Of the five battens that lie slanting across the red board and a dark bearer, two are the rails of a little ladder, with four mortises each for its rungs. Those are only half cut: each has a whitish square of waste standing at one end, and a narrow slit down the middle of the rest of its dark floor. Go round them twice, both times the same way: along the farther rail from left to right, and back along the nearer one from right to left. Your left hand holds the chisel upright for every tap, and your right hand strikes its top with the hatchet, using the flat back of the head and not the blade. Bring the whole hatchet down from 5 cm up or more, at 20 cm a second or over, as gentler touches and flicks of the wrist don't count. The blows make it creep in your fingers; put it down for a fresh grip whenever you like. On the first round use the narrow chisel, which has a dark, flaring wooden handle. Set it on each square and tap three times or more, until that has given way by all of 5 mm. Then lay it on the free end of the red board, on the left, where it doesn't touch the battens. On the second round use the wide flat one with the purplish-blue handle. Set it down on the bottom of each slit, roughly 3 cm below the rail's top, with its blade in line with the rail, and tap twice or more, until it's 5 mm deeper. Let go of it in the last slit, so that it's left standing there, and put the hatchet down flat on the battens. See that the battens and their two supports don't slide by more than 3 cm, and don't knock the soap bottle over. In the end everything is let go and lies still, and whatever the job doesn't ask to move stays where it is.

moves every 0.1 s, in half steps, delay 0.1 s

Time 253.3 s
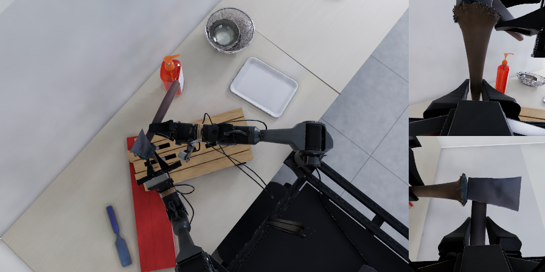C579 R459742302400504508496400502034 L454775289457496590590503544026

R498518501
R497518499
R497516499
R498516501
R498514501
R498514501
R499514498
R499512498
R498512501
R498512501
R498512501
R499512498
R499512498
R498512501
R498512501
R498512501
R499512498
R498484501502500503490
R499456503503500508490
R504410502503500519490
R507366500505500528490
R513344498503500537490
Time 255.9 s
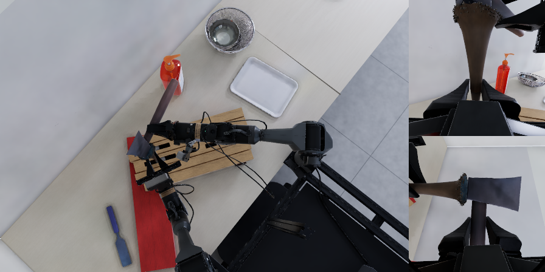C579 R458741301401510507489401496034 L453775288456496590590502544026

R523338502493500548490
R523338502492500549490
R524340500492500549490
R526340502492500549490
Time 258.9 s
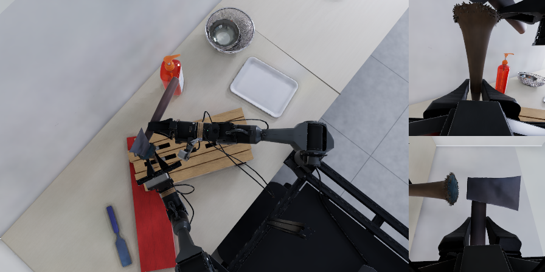C579 R459740302400503508497400501034 L453775289456496590590503544026

R497548499507500486490
R497546499507498486490
R497546499507498486490
R497546499507500486490
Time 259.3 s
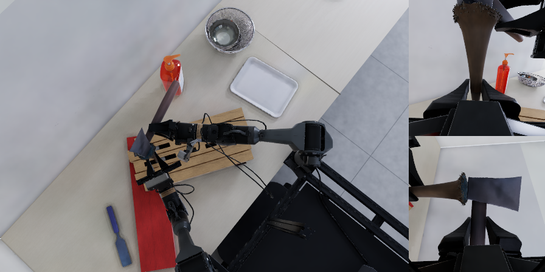C579 R458743302400504508496400503034 L453775289456496590590503544026

R497544499506500487490
R497544499506500487490
R497542499503500486490
R497540499503500486490
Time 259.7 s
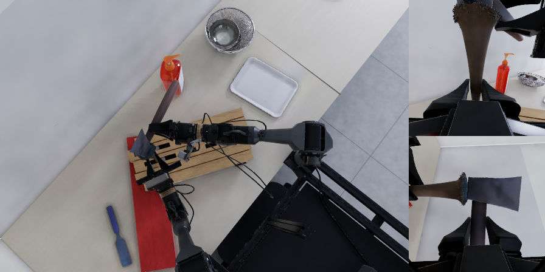C579 R459742302400504508496400501034 L453775289456496590590503544026

R497538499501500487490
R497536499502500489490
R497536499502500489490
R497532499502500489490
R497532499502500489490
R497530499502500489490
R497528499502500492490
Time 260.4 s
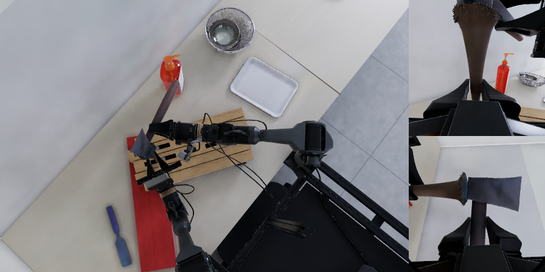C579 R459742302400504508496400501034 L454775289456496590590503544026

R497526499502500492490
R497524499502500492490
R497522499503498493490
R497522499501498494490
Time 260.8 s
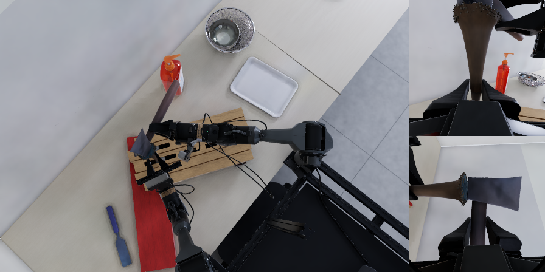C579 R459742302400504508496400501034 L454775289456496590590503544026

R497520499501500494490
R497520499501500494490
R497518499
R497518499
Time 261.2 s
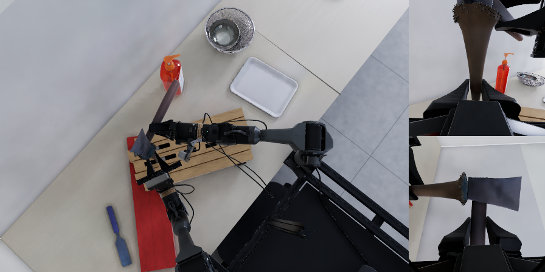C579 R459742302400504508496400501034 L454775289457496590590503544026

R497516499
R499516498
R499514498
R499514498
R499514498
R499514498
R500512500
R499512498
R499512498
R499512498
R500512500
R500512500
R499512498
R499512498
R500494500502500499490
R498476501502500503490
R501448502502500511490 L500498500
R503420501502500518490
R506394501502500525490 L500498500
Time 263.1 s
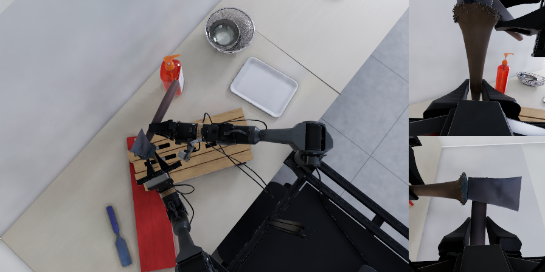C579 R459742302400506508494400501034 L454775289457496590590503544026

R515370504501502531490 L500492500504500502490
R526348507501502538490 L500486500505500504490
R526354507500502539490 L500486500
R526358507495502539490 L500486500
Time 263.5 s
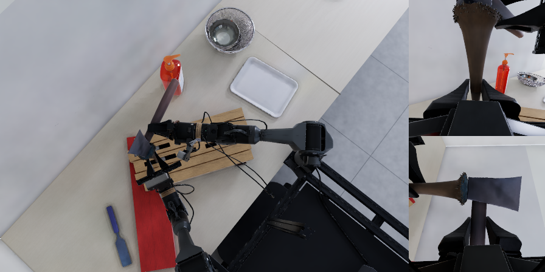C579 R458742302401509508491400498034 L453775289456496590590503544026

R534332508495502547490 L502480499506500506490
R534334508495502547490 L502480499506500506490
R534336508495502547490 L502482499506500506490
R533338507493502548490 L502482499505500504490
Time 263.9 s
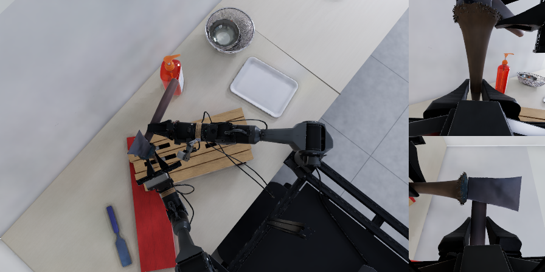C579 R458741302401510508490401497034 L453775289456496590590503544026

R533338507493502548490 L500482500505500504490
R533338507493502548490 L500482500508500504490
R533338507493502548490 L502482499508500504490
R532344505492502546490 L500482500505500504490
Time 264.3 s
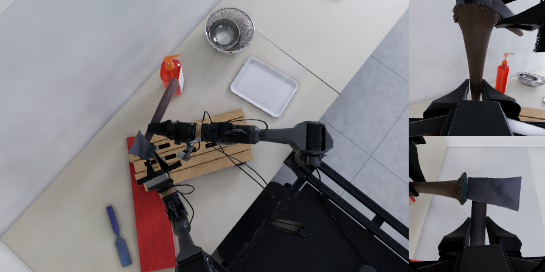C579 R458741302401510508490401496034 L454775289457496590590503544026

R531352506491502544490 L499482498507500503490
R548338511492502549490 L501470497511500505490
R546350510491502547490 L502470496511500505490
R556354515494504545490 L504460495512500507490
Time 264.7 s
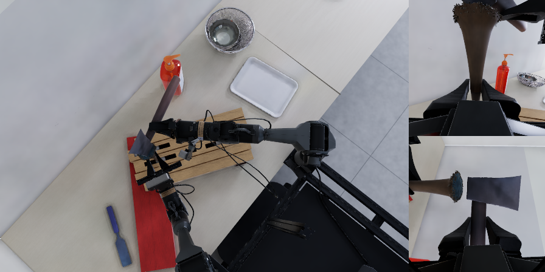C579 R461735303401507509493400496034 L454774289457494590590503544026

R544384512497502538490 L504466495509500506490
R541412511498502530490 L505452489512500507490
R541430511496502522490 L506440484514500507490
R540448509496504515490 L508436483514500507490
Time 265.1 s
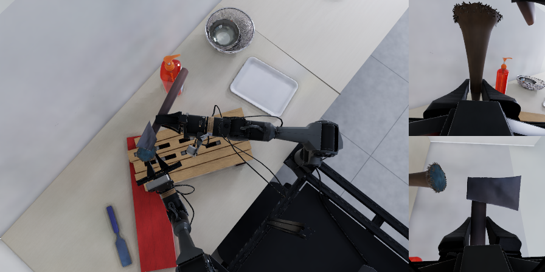C579 R467723305401499511501400497034 L454770288457490590590503544026

R538460510495504511490 L508438483513500508490
R536466510497504509490 L507456488509500506490
R534468511497504509490 L504470492505500504490
R535468513497504509490 L502482496
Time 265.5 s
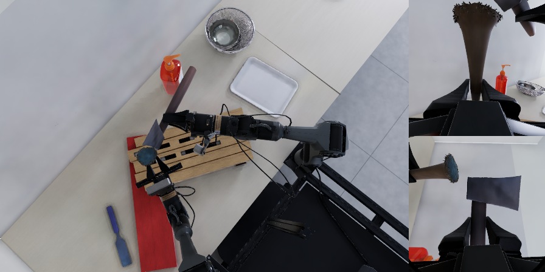C579 R472723305401504512496400497034 L455763286457484589590503544026

R535468513497504509490 L501486497
R533466514497504509490 L501490497
R532466512497506509490 L502490499
R531468510495506511490 L502492499
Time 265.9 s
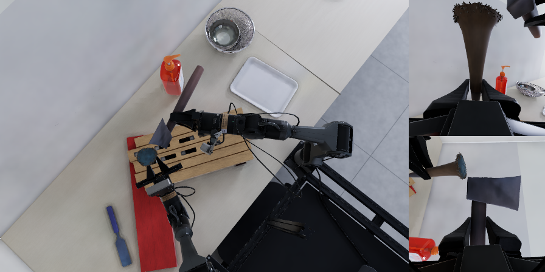C579 R478725307401510512489401498034 L455762285457483589590503544026

R529470512495506511490 L500494500
R529470512495506511490 L488490501494496502490
R528472510497506509490 L478486503488494501490
R527476508496504508490 L460470498477488501490
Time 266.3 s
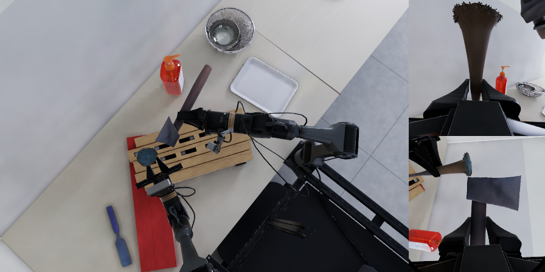C579 R483726308402516514484401499034 L455762285457485589590504544026

R523478506496504508490 L445456493469484501490
R514474503497502509490 L457462493477488501490
R508490502495502503490 L461472485474488498490
R506500501494500499490 L465482480472488497490
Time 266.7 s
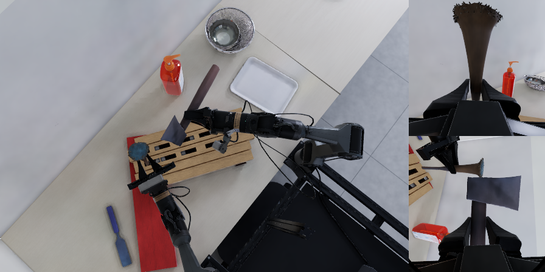C579 R488728309404522516478403501034 L449757284452497588587512548026

R504500502494500502490 L469484482474490498490
R498500501492502503490 L473494485482492498490
R494496502492502506490 L481502489486494497490
R491490501491502508490 L483506490489496498490
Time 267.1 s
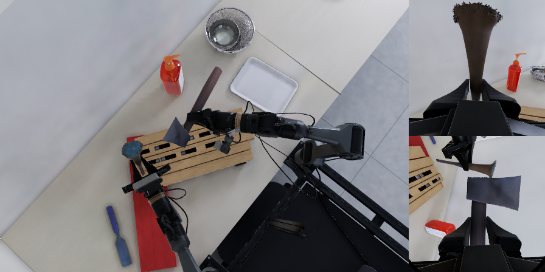C579 R490734309407532516468405503034 L445757281448511585585518550026

R488488501492502510490 L484502491492496498490
R487488499491502511490 L486498493
R486488500491502511490 L488496496497498502490
R484490498491502511490 L488494496497498502490
